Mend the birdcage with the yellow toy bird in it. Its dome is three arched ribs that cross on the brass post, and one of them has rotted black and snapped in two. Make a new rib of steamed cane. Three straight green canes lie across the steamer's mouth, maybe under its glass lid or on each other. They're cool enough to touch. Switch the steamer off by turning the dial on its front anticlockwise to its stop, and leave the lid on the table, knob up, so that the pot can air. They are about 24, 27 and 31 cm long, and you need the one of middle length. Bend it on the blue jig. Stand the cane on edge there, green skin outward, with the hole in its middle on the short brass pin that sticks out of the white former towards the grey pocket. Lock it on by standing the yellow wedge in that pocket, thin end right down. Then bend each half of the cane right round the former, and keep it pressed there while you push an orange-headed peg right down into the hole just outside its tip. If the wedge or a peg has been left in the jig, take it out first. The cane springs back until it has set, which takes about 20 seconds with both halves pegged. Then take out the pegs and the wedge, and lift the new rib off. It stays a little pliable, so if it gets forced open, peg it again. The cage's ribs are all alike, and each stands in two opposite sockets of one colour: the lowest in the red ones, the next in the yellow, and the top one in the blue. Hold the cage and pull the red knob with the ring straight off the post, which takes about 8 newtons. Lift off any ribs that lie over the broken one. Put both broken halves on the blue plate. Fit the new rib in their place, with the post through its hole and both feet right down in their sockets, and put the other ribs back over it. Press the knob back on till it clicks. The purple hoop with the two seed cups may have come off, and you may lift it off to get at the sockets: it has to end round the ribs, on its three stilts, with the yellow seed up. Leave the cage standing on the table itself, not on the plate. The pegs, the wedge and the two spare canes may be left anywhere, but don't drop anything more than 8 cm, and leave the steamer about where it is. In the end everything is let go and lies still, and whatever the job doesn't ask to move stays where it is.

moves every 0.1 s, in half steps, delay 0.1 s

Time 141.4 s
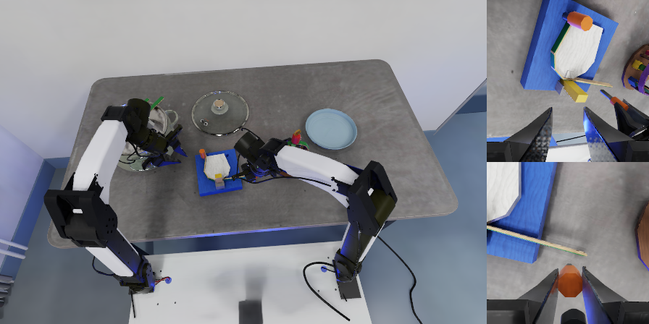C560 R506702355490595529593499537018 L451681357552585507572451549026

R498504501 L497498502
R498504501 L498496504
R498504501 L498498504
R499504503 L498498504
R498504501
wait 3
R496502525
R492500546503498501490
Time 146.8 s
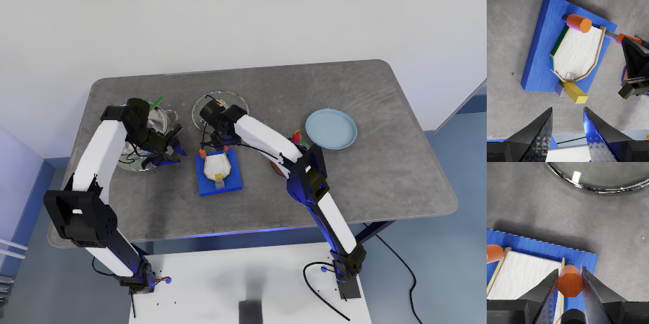C560 R481700383490594532592497538018 L451681357552585508572451549026

R494500497
R495500496
R498500497
R502500499498500504490
R502504499
R500506500
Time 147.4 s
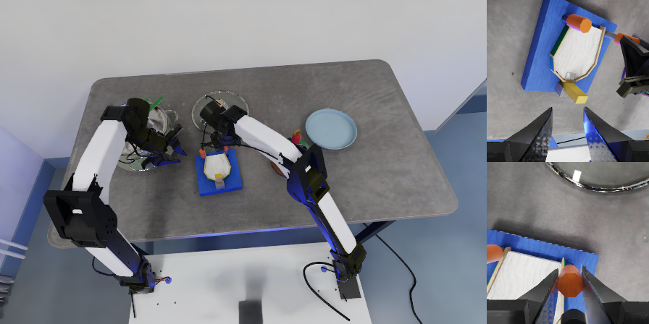C560 R481701383489594531593498538018 L451681357552585508572451549026

R500510500
R502512499
R502508499
R501506502
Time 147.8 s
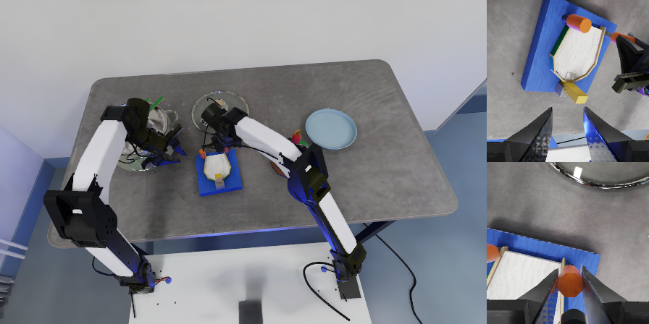C560 R481704383489594531593499538018 L451681357552585508572451549026

R501508502
R504510502
R504504502
R501498502
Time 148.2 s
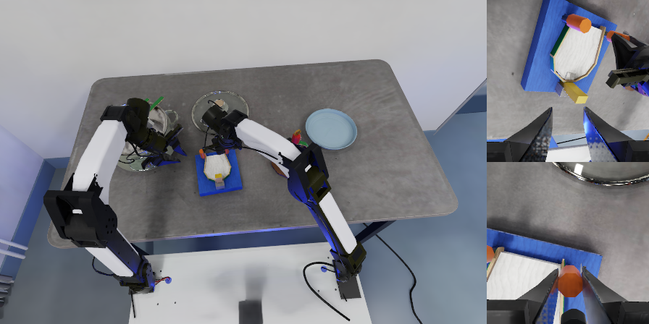C560 R481706383488595530593499538018 L451681357552585508572451549026

R503494501
R503494501
R503494501
R503494501
R503494501
R503494501
R501494502
R501496502
R503496501
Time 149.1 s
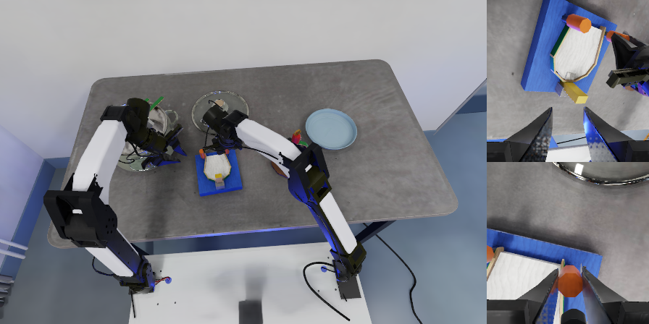C560 R481706383488594530593500538018 L451681357552585508572451549026

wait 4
R506516499500500496490
R511534496496500493490
R510530497496500493490
R510522497497500495490
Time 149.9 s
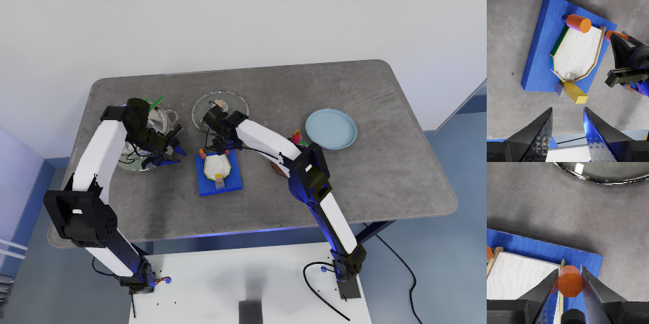C560 R481707383488594531593500538018 L451681357552585508572451549026

R510512501500500496490
R510502506502502499490
R510504506501502497521
R510504506501502497521
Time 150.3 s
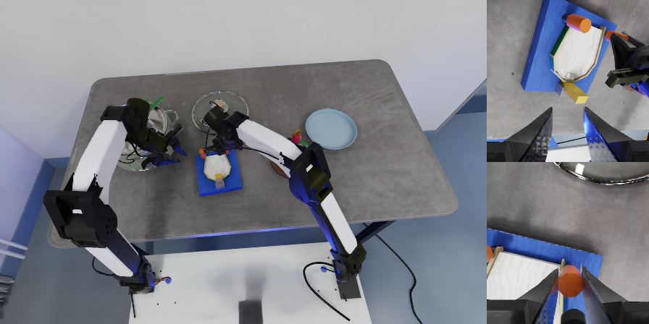C560 R481707383487594531592501538020 L451681357552585508572451549026

R510504506501502495517
R514506508503502494500
R514506508503502494500
R515506505503502494500
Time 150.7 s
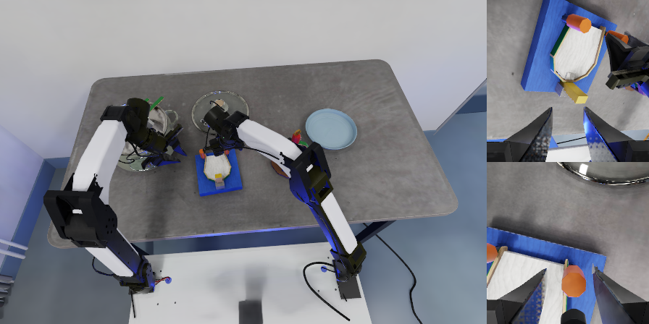C560 R481707383485594530592502539037 L451681357552585508572451549026

R514504508503504494500
R519474501504502495509
R524446493507502496509
R527434487508502498505
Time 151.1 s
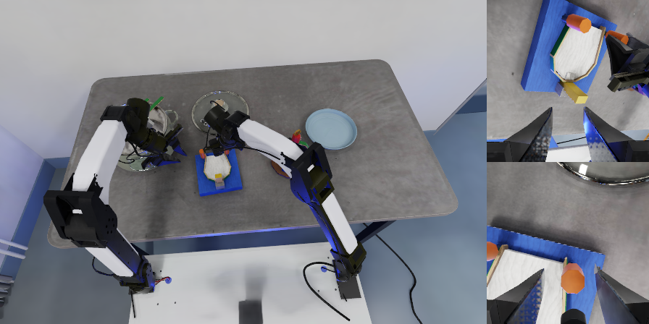C560 R482702382484594531592503539045 L451681357552585508572451549026

R536436498514502501500 L522504499509504504500
R546442508518502504500 L543506499518510508500
R549438521525502507500 L557508502524512509500
R552434526526502508500 L556510505527510510500
